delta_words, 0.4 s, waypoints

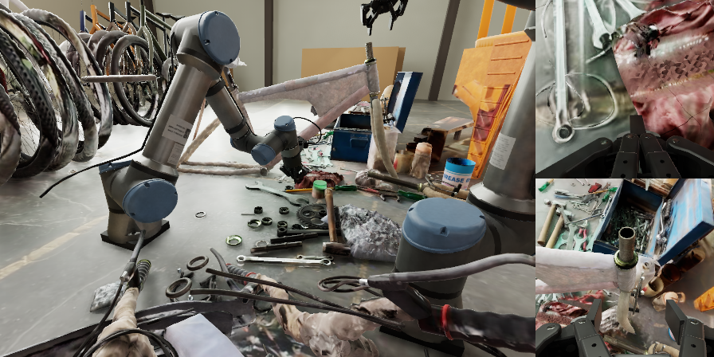R 380 -121 1039, 21 75 63, 97 -23 -5, 63. L 125 455 1086, 22 89 41, 88 0 -47, 0. Camera 477, 0 38 93, 100 0 0

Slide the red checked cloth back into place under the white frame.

R right 0 tipaway 0 open 1 L right 42 away 1 tipaway 0
